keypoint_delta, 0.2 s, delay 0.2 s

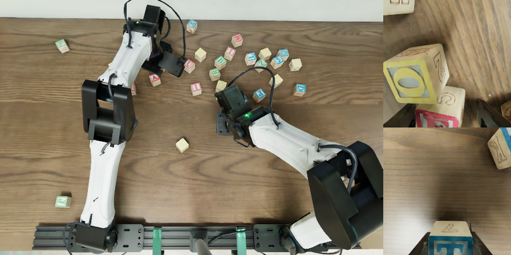R 132 750 275, -2 93 37, 100 1 3, 29. L -91 766 493, 12 96 24, -41 27 -87, 51. Camera 787, 2 95 32, 100 -2 0

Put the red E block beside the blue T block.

R501506504515502496493501494 L498495501504498507500498499
